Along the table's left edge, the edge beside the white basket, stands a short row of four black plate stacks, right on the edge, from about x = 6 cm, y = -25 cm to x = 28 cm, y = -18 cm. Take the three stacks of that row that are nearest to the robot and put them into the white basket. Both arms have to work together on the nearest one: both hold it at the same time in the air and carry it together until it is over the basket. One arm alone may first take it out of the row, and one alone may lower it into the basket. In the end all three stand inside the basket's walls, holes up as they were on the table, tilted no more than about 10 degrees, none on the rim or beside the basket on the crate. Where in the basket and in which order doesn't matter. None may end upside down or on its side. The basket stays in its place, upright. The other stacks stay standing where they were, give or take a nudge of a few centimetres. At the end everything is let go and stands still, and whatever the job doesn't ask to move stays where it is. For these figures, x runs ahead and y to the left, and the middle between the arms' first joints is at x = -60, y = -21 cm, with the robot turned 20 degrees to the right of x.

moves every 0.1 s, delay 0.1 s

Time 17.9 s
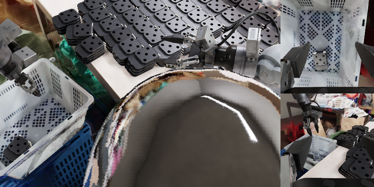C555 R512672403405511528528500596078e627621316 L422717405517597518575499434071e399592318

L539459532503504498500
L541458533503504498500
L542465534503505499500e538485519
L542472536503505499500e543489523
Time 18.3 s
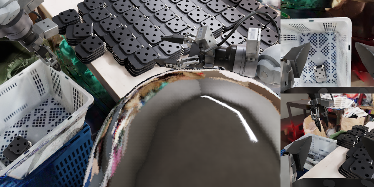C555 R512672403405511528528500596078e627621316 L439701417521596520571499429071e410586324

L538485536502505500500
L534494536501504500500
L528501528501503500500
L521501523501502500500
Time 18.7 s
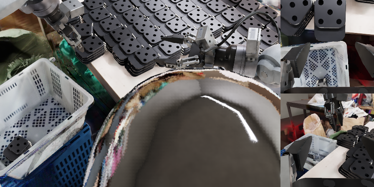C555 R512672403405511528528500596078e627621316 L456696429523595519565500424071e425586333

L508501513e517505509
L502499506e511500504
L496498502
L497498501
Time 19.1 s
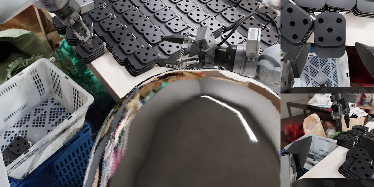C555 R512672403405511528528500596078e627621316 L460697433524595519564500423071e431588337

L498498501
L498499501
hold
L502510502
L505518503
L506519501
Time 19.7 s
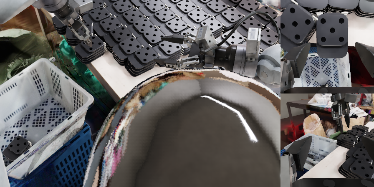C555 R512672403405511528528500596078e627621316 L460698434523595520565500424071e431589338

L507514502
L506511504
L505512503
L504508502e509502504
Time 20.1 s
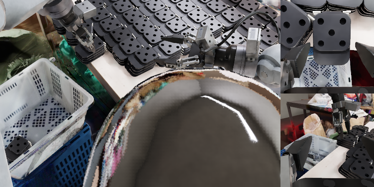C555 R512672403405511528528500596078e627621316 L461704435523595520565500424071e432593340

L503506502e509501503
L501507501
L502508501
L503509501
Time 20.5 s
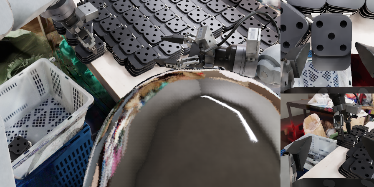C555 R512672403405511528528500596078e627621316 L462707436524595520565500424071e435594341

L503508502
L502505502
L502503501500500500460
L502501501500500500460
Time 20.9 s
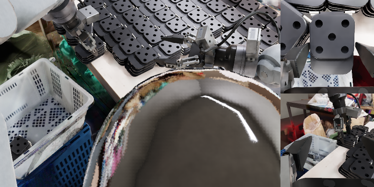C555 R512672403405511528528500596078e627621316 L463709436524595519565500424066e435596342

L502501500500500500460
L503501500500500500460
L503501500500501500460
L502501499500501500460
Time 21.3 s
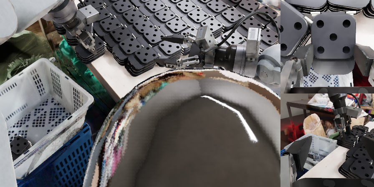C555 R512672403405511528528500596078e627621316 L463709436523595520565500424056e435596342

hold
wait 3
L500486498
L500472496
L498462499
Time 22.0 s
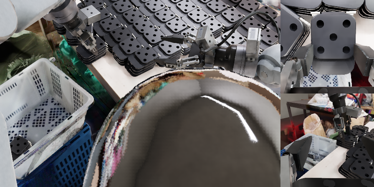C555 R512672403405511528528500596078e627621316 L464707435524595519564499423056e435594341

L496463499
L496479499
L496492500
L496500500
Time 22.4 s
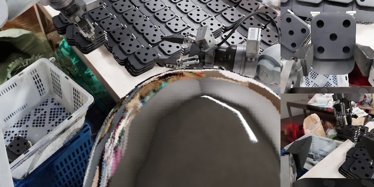C555 R512672403405511528528500596078e627621316 L464696435524595520564500423056e435587338

L496499500
L496499501
L496498501
L497498501
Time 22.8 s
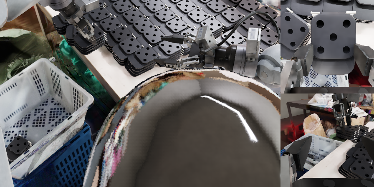C555 R512672403405511528528500596078e627621316 L464696434524595519564500423056e435588338

L499498501
L499498501
hold
hold
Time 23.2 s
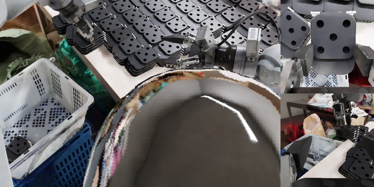C555 R512672403405511528528500596078e627621316 L463696434524595519564500423056e434587338

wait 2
L487500493500495500490
L474500486500490500490
L459502474499486500490
L454503467499484499490
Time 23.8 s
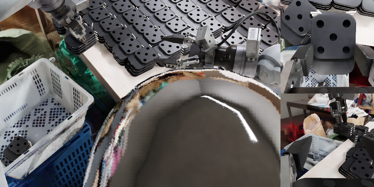C555 R512672403405511528528500596078e627621316 L455695432521595523572501430056e429584334

L449506464499481499490e474478472
L447509463499479500490e479479473
L448520466499478501490
L448530470499475500490
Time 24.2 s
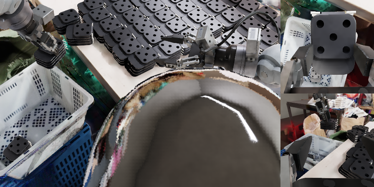C555 R512672403405511528528500596078e627621316 L433697420514595529589501454056e418577324

L455544476498474499490
L460550484499473499490e493517508
L464556488499474500490e497525516
L464558489498474501490
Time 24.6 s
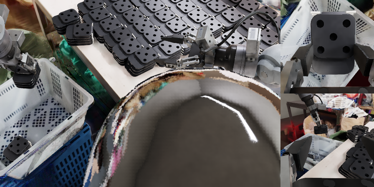C555 R512672403405511528528500596078e627621316 L413714413503595532600499492056e410583322

L469560494499475500490
L471561497500478500490
L480563499500483500490e480557509
L485565501500487501490e480563506
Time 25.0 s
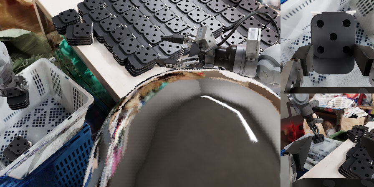C555 R512672403405511528528500596078e627621316 L401738410492595529597500526056e409598330

L494566504501490499490
L499567506501493499490
L499562506500495500490e506561508
L499558506500495501490e504562502
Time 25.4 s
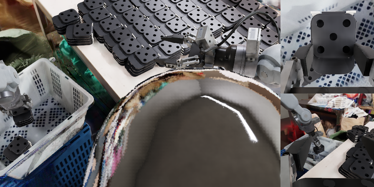C555 R512672403405511528528500596078e627621316 L398765411489595528592500538056e406622334

L497546505501495500490
L497536503
L500524505
L501519503e501525495
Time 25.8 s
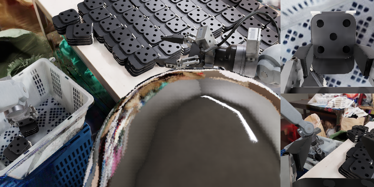C555 R512672403405511528528500596078e627621316 L397783411487595528591500543056e409641334

L502512502e497519493
L502508500
L500503500500499500517
L501502500500499500517
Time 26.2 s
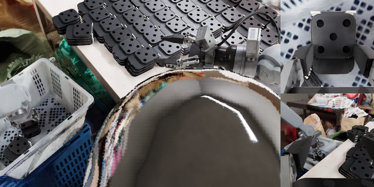C555 R512672403405511528528500596078e627621316 L397787412487595528590500543056e409647333

L503502499500500500515
L503502499500500500505
L503502499
L503502498
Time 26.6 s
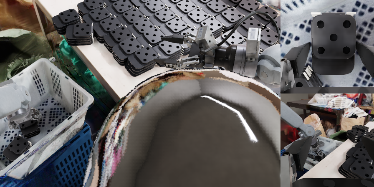C555 R512672403405511528528500596078e627621316 L397787412487595528590500543071e409647333

L504502499
L503502499
hold
hold
hold
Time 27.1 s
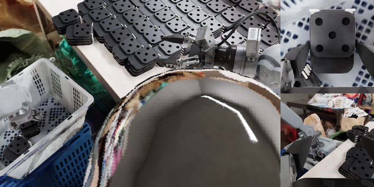C555 R512672403405511528528500596078e627621316 L397787412487595528590500543071e409646333

L500486500
L500472500
L498451502
L499440499
L503432499500502499500e469457478
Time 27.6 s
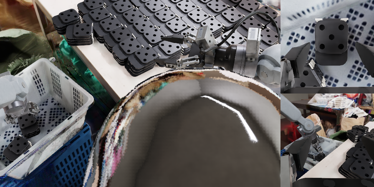C555 R512672403405511528528500596078e627621316 L397773413486595528590500544071e403636331

L505431499499503499500e470462474
L512432507499510501500
L520433517500519502500
L524444522500526504500
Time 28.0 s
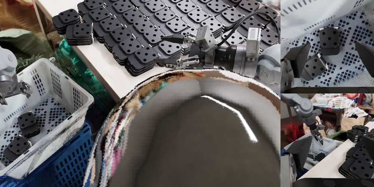C555 R512672403405511528528500596078e627621316 L399745415488595529594502534071e395620324

L520455523499529505500
L523461524499530506500
L521459528501530506500e522468512
L520460527502529506500e526465512
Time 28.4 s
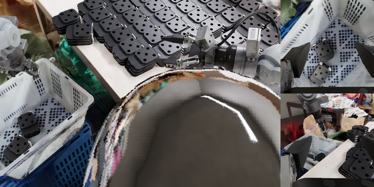C555 R512672403405511528528500596078e627621316 L410727425494594532599509491071e398609325

L517459528503530507500
L517459528503530506500
L518459528503529505500
L518458529505529504500e526478509
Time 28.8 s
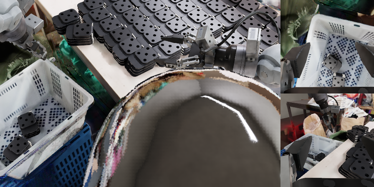C555 R512672403405511528528500596078e627621316 L420711435503593536584517449071e408599329

L518459529505529504500e526482509
L516466523504528505500
L520473521504527503500
L523485514503526502500
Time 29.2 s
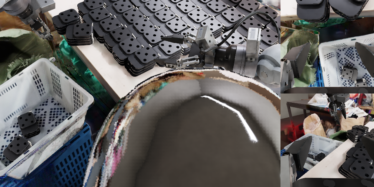C555 R512672403405511528528500596078e627621316 L430697446516591538554525419071e417594333

L525493510502525501500
L527500505501524501500
L527502505501523501500
L523503503500518500500
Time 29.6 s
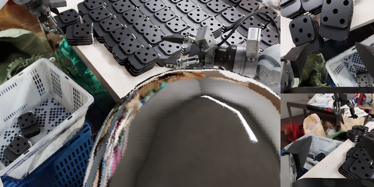C555 R512672403405511528528500596078e627621316 L443694448528590532520527406071e422597338

L516502504500513500500
L506500503501507501500
L500499503
L497499501
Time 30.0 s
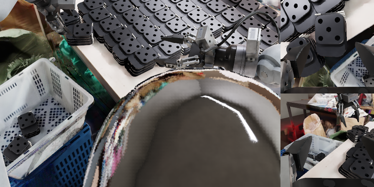C555 R512672403405511528528500596078e627621316 L449696449533590527504527404071e426602341

L498499500
L498500500
L498499500
L498499500
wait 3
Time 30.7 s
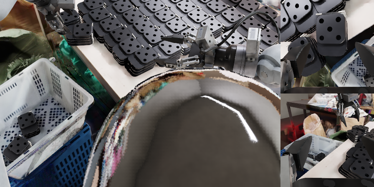C555 R512672403405511528528500596078e627621316 L449695449533590528504528404071e427603341

L503512503499499501500
L507521506498499502500
L508518504
L507513505
L504510507500498501500
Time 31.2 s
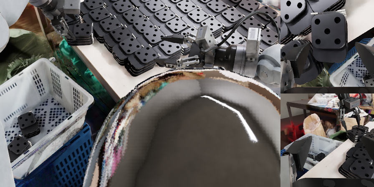C555 R512672403405511528528500596078e627621316 L450701450531592526504526404071e430607344

L507513504
L507509504
L504507504
L505507503
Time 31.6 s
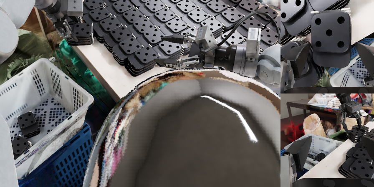C555 R512672403405511528528500596078e627621316 L451706452529592526505526403071e432611345

L506507502
L505507503
L505506503
L505504503
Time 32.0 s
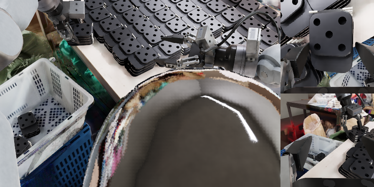C555 R512672403405511528528500596078e627621316 L452709453529592526505526403071e433613346

L504502502500500499460
L503500501500501499460
L503500500500501500460
L503500500500500500460
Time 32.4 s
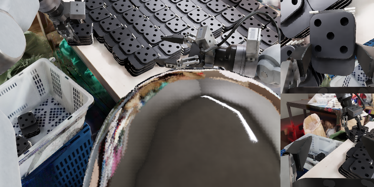C555 R512672403405511528528500596078e627621316 L452709453529592526505526403062e434615346

L503500500500500500460
L503500500
L502500500
hold
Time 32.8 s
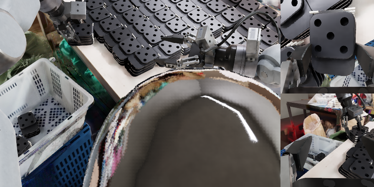C555 R512672403405511528528500596078e627621316 L453709453529592526505526403062e434614346

hold
hold
L499485499
L498471498
L495462499
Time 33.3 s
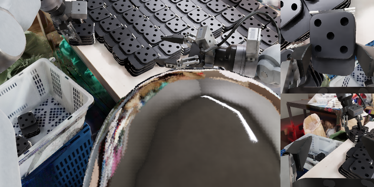C555 R512672403405511528528500596078e627621316 L454706453529592525505525403062e434613346

L493465498
L495482498
L496494499
L496501499
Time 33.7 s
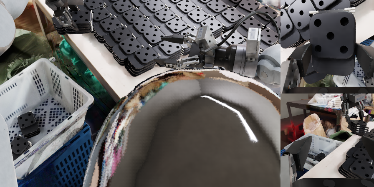C555 R512672403405511528528500596078e627621316 L453695452530592526505526404062e433605344

L496501499
L496500500
L496500500
L497500500
L497500500
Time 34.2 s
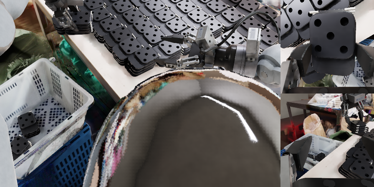C555 R512672403405511528528500596078e627621316 L453696452529592526505526403062e433605344

hold
hold
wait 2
L487500495500496500490
L473500489500492500490
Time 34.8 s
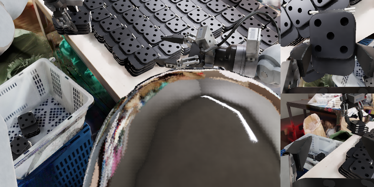C555 R512672403405511528528500596078e627621316 L452696452529592526506526404062e431604343

L456501480500487500490
L450503473499485500490
L451515465499482499490
L455526463499479499490
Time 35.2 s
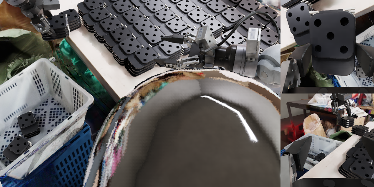C555 R512672403405511528528500596078e627621316 L432696445522592533526527407062e419596335

L470543458498479499490
L483552459498479499490e469507480
L497560459498481499490e473517487
L504562462498481498490
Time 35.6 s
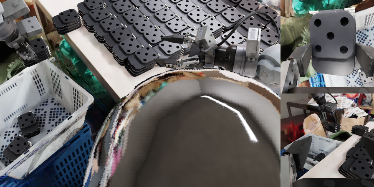C555 R512672403405511528528500596078e627621316 L417712432510592539554528421062e406595327

L508565466498483498490
L505565471499485499490
L504567479499488499490
L505568486499491499490
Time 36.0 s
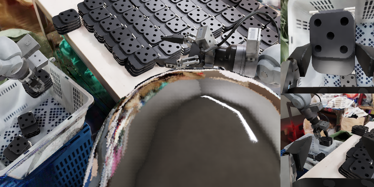C555 R512672403405511528528500596078e627621316 L417737420501592540573526437062e401606327

L505568497500494500490
L505566504500496500490
L503562506500496500490e518553515
L500558506501496500490e519552511
